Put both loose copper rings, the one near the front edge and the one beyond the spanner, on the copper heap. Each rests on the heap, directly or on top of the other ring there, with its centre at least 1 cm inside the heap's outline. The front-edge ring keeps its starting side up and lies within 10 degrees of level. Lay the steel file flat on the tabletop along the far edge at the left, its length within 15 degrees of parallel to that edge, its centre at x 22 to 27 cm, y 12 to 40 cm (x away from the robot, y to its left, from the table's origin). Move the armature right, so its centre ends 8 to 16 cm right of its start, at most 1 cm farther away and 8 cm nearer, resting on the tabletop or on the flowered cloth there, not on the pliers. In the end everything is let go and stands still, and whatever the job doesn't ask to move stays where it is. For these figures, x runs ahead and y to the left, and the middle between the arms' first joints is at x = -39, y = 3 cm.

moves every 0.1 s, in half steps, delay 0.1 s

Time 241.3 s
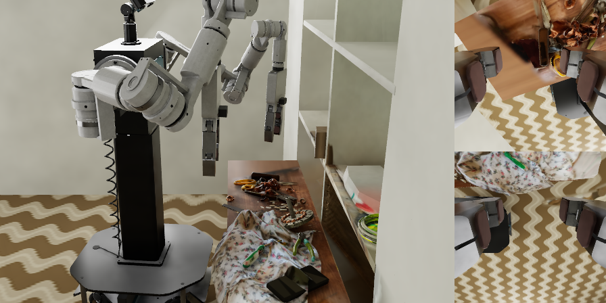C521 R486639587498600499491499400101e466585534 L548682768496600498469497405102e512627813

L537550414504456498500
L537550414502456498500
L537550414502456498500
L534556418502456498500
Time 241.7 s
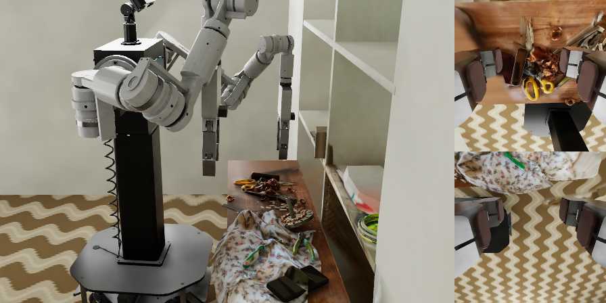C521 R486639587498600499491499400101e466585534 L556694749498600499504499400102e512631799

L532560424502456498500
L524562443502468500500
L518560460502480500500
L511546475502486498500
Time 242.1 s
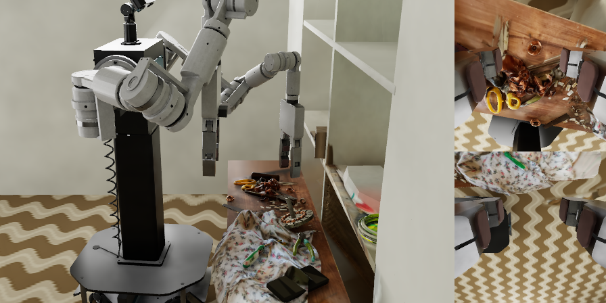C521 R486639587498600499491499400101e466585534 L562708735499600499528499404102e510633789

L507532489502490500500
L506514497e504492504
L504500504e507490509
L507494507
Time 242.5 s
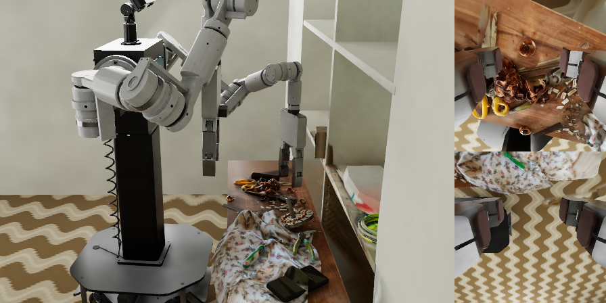C521 R486639587498600499491499400101e466585534 L562713732499600499532500405102e509634787

L504496504
L504496504
L505496506
L502498504
hold
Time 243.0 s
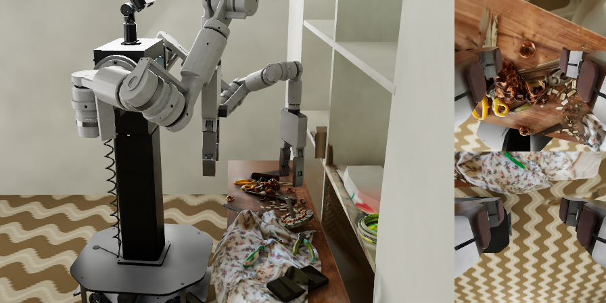C521 R486639587498600499491499400101e466585534 L562712733499600499532500405102e509634788

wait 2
L503518506500500500460
L503538510500500500460
L501546510500500500496
L499546506500500500494
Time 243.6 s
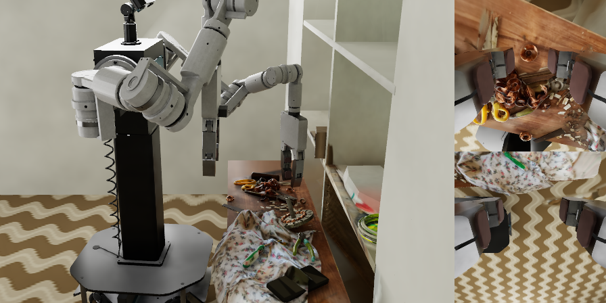C521 R486639587498600499491499400101e466585534 L563718734500600499533499405056e509636789

L498540504
L498532502e499506512
L498518500500500500491e503498512
L500506504502500500491
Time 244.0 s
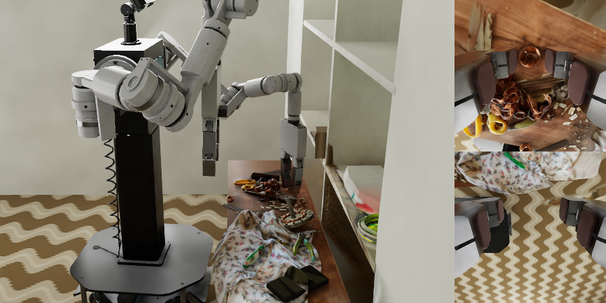C521 R486639587498600499491499400101e466585534 L562725735499600499532500405042e508638791

L500504502502500500496
L500502500500500500493
L500504500500500500496
L500504500
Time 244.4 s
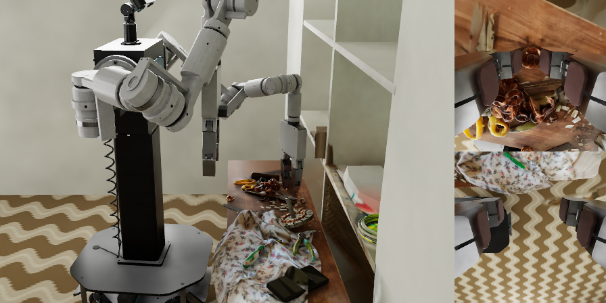C521 R486639587498600499491499400101e466585534 L563725735500600500533500405033e508638792

L500504500
L500504500500500500493
Le503496510
L500500500500500500505e505494510
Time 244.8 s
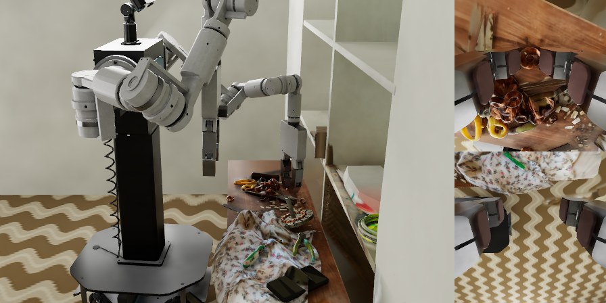C521 R486639587498600499491499400101e466585534 L562726734499600500532500405026e508638792

hold
hold
L500502500500500500505
hold
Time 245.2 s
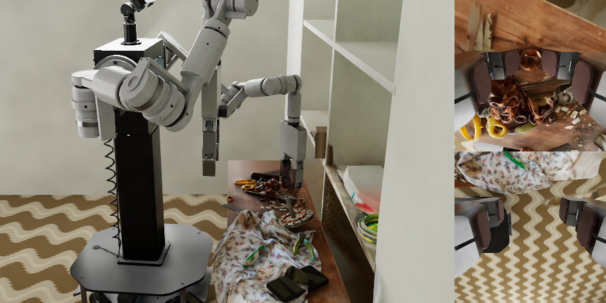C521 R486639587498600499491499400101e466585534 L563726735500600500532500405026e508638792

hold
hold
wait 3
L500484500
L500468502
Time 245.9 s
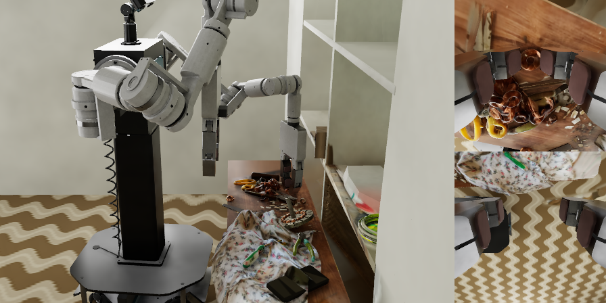C521 R486639587498600499491499400101e466585534 L562725735500600500532500405028e509637792

L502456500
L502448498
L502458498
L502472500
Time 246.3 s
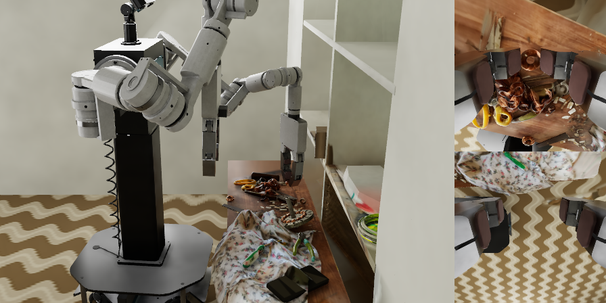C521 R486639587498600499491499400101e466585534 L563716736500600501533501405028e510633792

L502486498
L502496498
hold
hold
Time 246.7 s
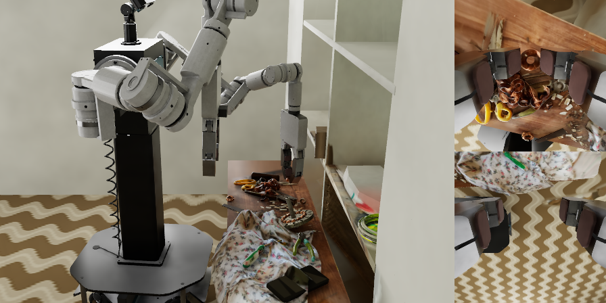C521 R486639587498600499491499400101e466585534 L563714735500600500533500405028e510633792

hold
L479496496
L461492492
L438494484
L417494478
L415500479
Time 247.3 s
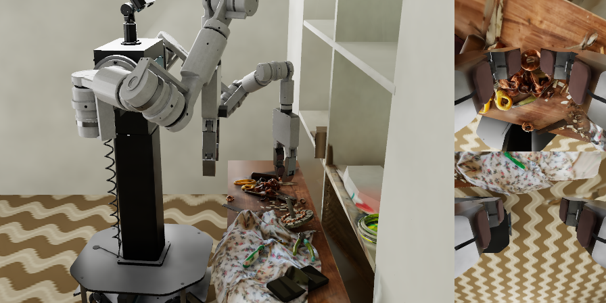C521 R486639587498600499491499400101e466585534 L550712732500600500533500406028e508638792

L422506480
L440516486
L463524490
L477528494
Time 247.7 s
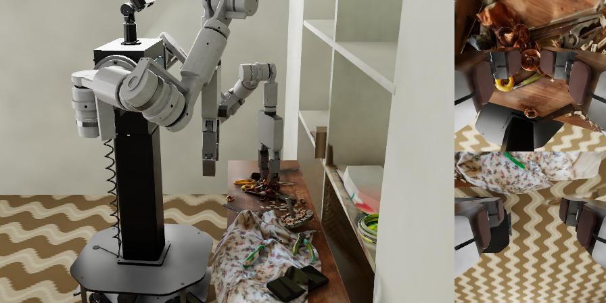C521 R486639587498600499491499400101e466585534 L538715729500600500533500405028e504645791

L486526497
L494516499
L498504500
hold
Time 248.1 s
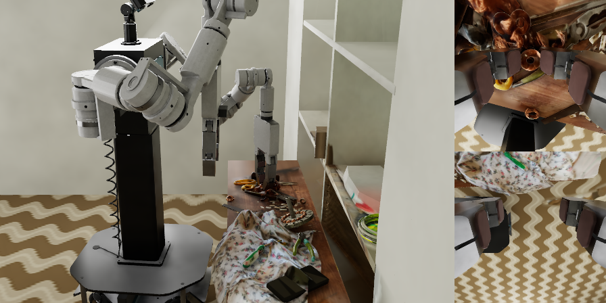C521 R486639587498600499491499400101e466585534 L536718729500600500532500405028e502648791

hold
L500500500500500500512
L500498500500500500512
L502496500500500500511
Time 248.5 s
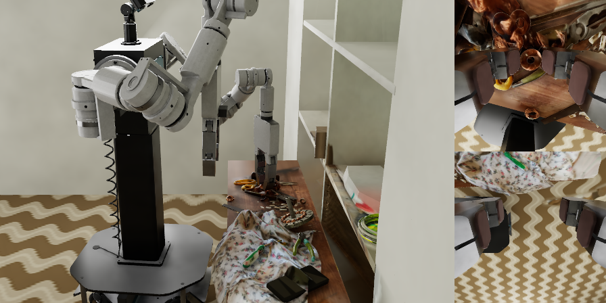C521 R486639587498600499491499400101e466585534 L536718729500600500532500405036e502648791

L500494500500500500512
L500488500500500500515
L500482500500500500513
L500472500500500500540
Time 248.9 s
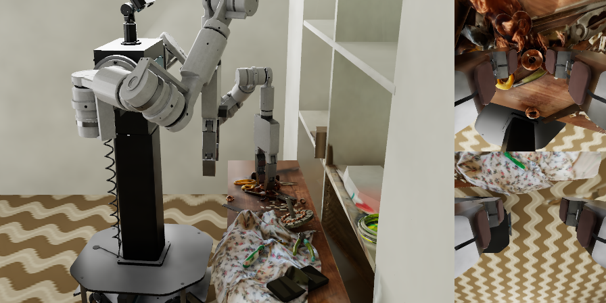C521 R486639587498600499491499400101e466585534 L536716729500600500533501405060e503647791

L500466500500500500540
L502468498498500500518
L502472498
L500486500
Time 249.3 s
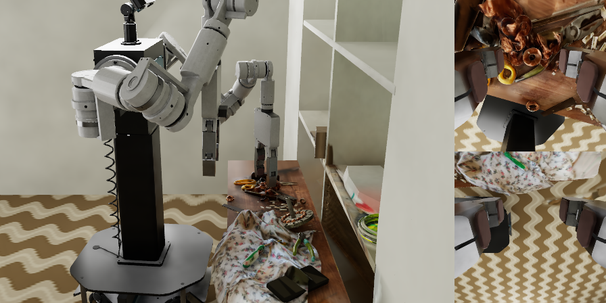C521 R486639587498600499491499400101e466585534 L536710729499600500533500405101e504645790

L500496498
hold
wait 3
L483488494
L467476487
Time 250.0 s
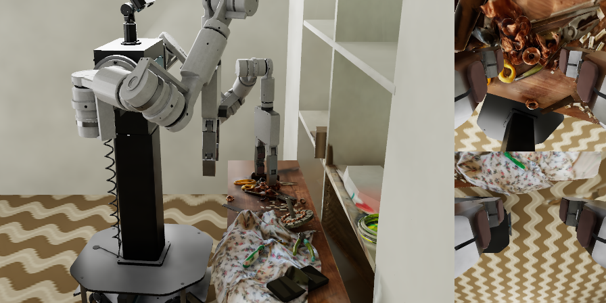C521 R486639587498600499491499400101e466585534 L535708729499600500533500406101e504645788

L437476474500496500500
L414478465500494500500
L399492458500496500500
L395502456500494500500
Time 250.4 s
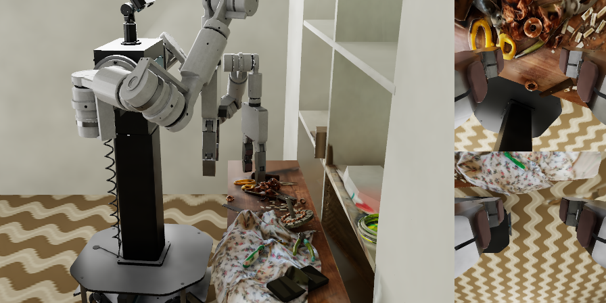C521 R486639587498600499491499400101e466585534 L518704723500600500537500407101e500648781

L408518461498496500500e471528473
L424532470498498500500e475528489
L450536483
L471532489
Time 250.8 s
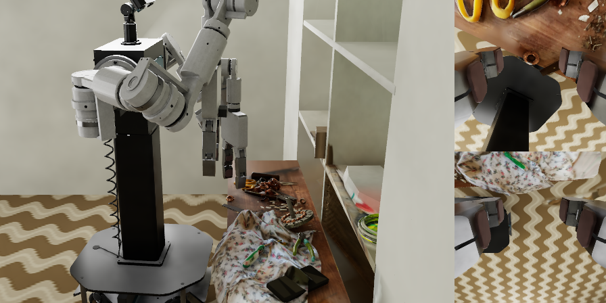C521 R486639587498600499491499400101e466585534 L502709716500600500540500408101e494654776

L488518497
L496504500
hold
hold
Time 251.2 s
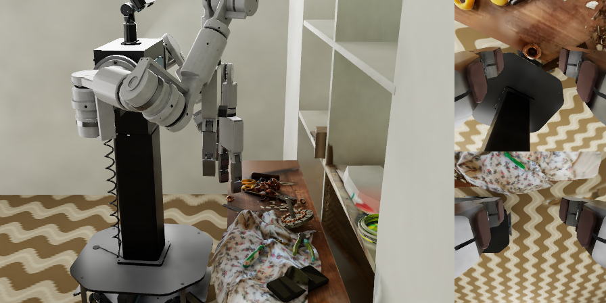C521 R486639587498600499491499400101e466585534 L500711715499600499539500408101e492656777

L502522498500498500460
L504544496500498500460
L500544500502500500496
L500534500502500500495
L500528500e480520500
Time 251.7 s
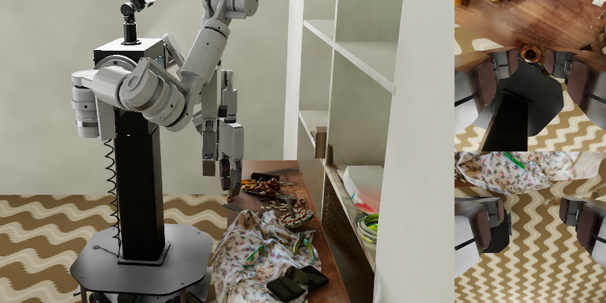C521 R486639587498600499491499400101e466585534 L501719714500600500541500409055e491659779

L500528502e476524498
L496526500
L498522500
L500514502500500500491
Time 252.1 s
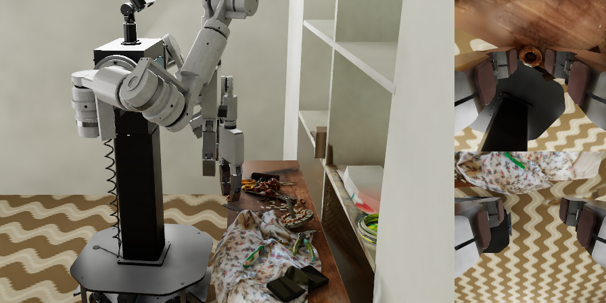C521 R486639587498600499491499400101e466585534 L501724714500600500541500409056e487662779

L500506500500500500491e483512492
L498504500500500500494e480514486
L498504498
L498504498
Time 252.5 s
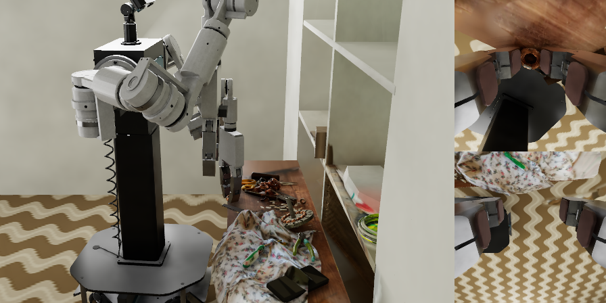C521 R486639587498600499491499400101e466585534 L501725715500600500541500409039e485664779

L500504500500502500495
L500504500500502500492
Le485510489
Le485510489
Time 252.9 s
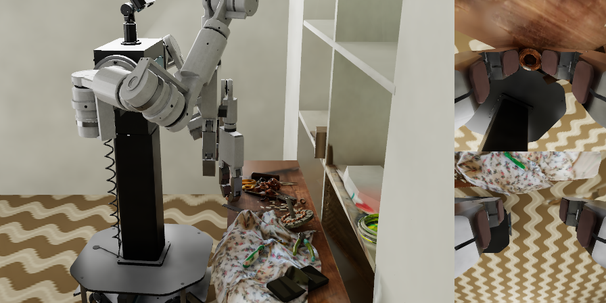C521 R486639587498600499491499400101e466585534 L501726715500600500540500408027e485664779

L496500498
hold
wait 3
L500486500
L500470500
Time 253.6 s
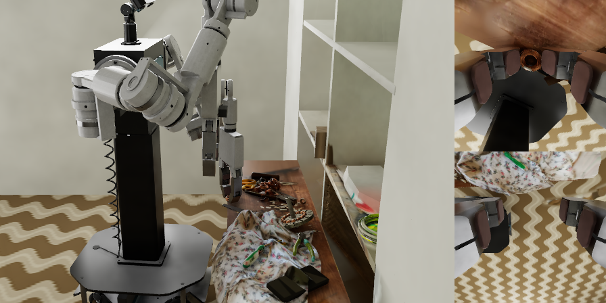C521 R486639587498600499491499400101e466585534 L501725715500600500540500408027e484665777

L500456498
L500448498
L502458496
L502472498
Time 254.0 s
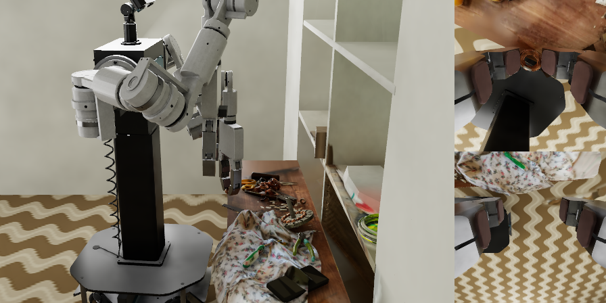C521 R486639587498600499491499400101e466585534 L501716715500600500540500408027e485662773

L502486500
L502496498
hold
hold
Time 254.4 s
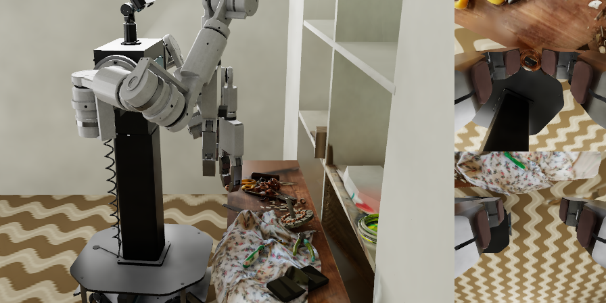C521 R486639587498600499491499400101e466585534 L501714715500600500540500408028e486660772

hold
L521492510
L542484518
L573476529
L599474540
L609484545e560450556
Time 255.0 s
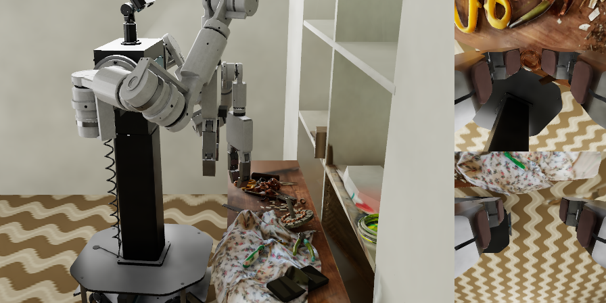C521 R486639587498600499491499400101e466585534 L515710720500600500539500408028e492655777

L607496543e557450563
L582508536
L557518528
L532526517
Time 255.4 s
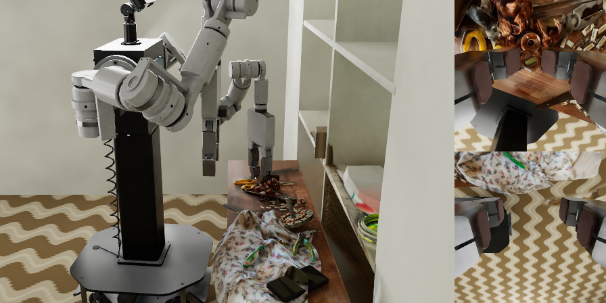C521 R486639587498600499491499400101e466585534 L532712727500600500539500408028e500649786

L517528508
L506516503
L500504502e505496508
Le505494508
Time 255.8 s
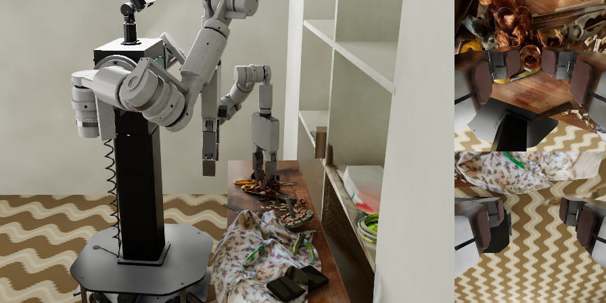C521 R486639587498600499491499400101e466585534 L534715728500600500540500408028e501649788

hold
hold
hold
L500500500500500500512
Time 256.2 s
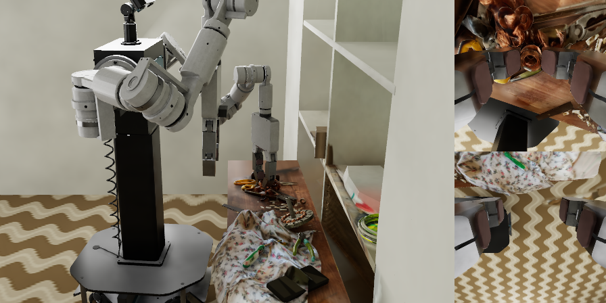C521 R486639587498600499491499400101e466585534 L534715728500600500540500408028e501649789

L500498500500500500512
L500496500500500500511
L500494500500500500512
L500488500500500500515
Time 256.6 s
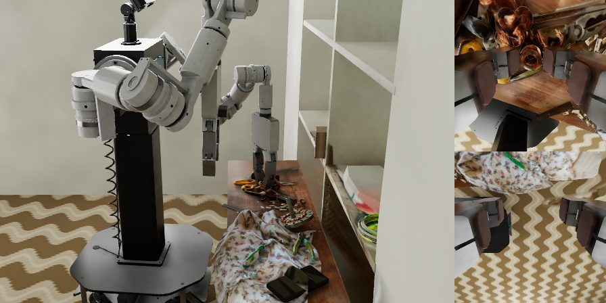C521 R486639587498600499491499400101e466585534 L535715728500600500540500408047e502648789

L500482500500498500513
L502474500500500500540
L502466500500500500540e516474500
L502468498500500500518e516474502
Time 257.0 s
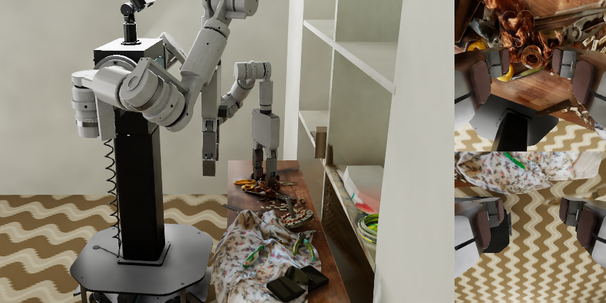C521 R486639587498600499491499400101e466585534 L534710728499600500540500409097e503646788

L502472502
L500484500
L502494500
hold
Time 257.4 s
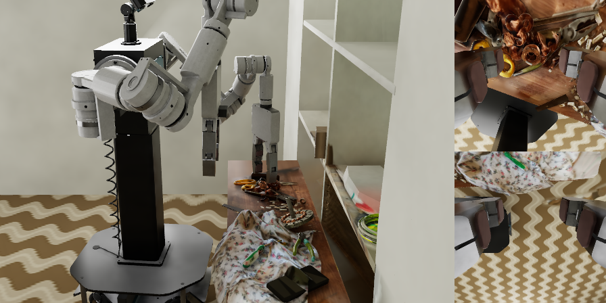C521 R486639587498600499491499400101e466585534 L535706728500600500540500408100e504643787

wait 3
L486500483500494500500
L470500467500490500500
L448498443500484500500
L436496428500478500500
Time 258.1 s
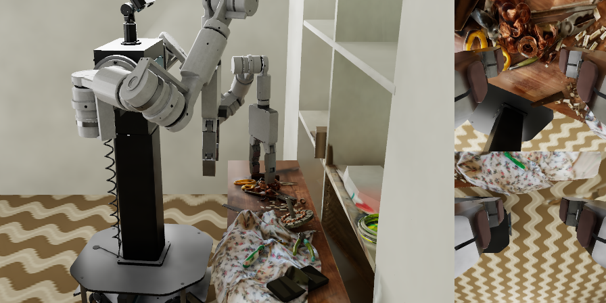C521 R486639587498600499491499400101e466585534 L529706722500600500548500413101e503644782

L427496417500476500500e479500436
L420496410498476500500e477494434
L421496414500476500500
L421498414500474500500
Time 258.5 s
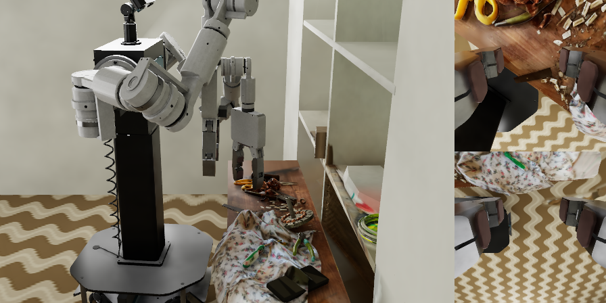C521 R486639587498600499491499400101e466585534 L513705704500600500565500424101e498644768

L430514421500478500500
L441528436500482502500e502482482
L464532463500490500500
L484530482
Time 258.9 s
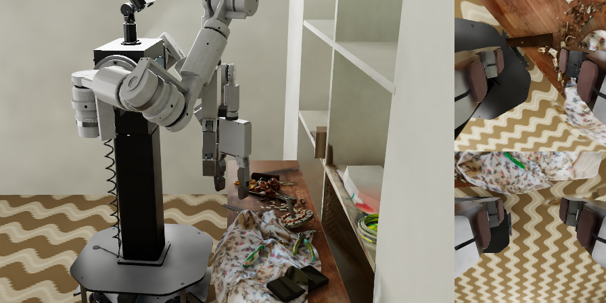C521 R486639587498600499491499400101e466585534 L501709690500600499574500433101e494642760

L491518491
L496504500
hold
hold
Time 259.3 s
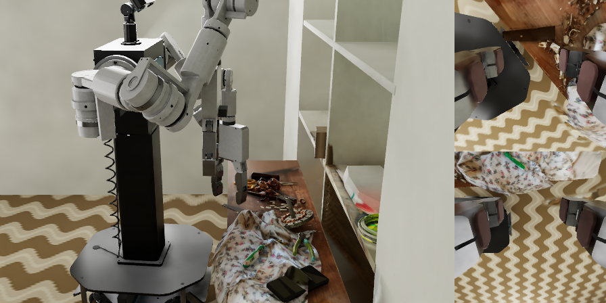C521 R486639587498600499491499400101e466585534 L499711689500600499575500434101e494644760

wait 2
L502514500500498500460
L502530498500498500460
L500536500500500500460
L500534502502500500460e478528500
L500534504e474532497
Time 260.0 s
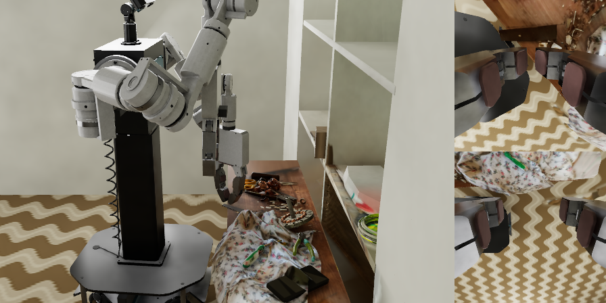C521 R486639587498600499491499400101e466585534 L501718689501600500575500434018e492646761

L494536501
L498536500
L500532502
L500522504e482522502
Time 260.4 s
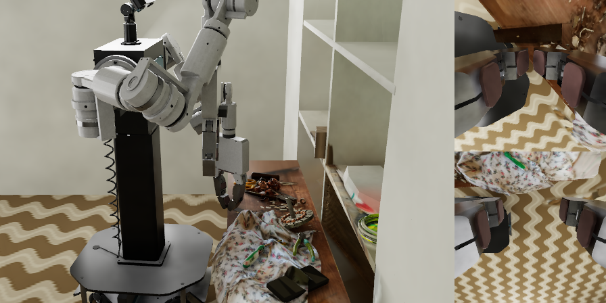C521 R486639587498600499491499400101e466585534 L500724689500600500575500434018e489651761

L500512502e484518500
L505506506498496502500
L512504515500490500500
L516504520500482500500
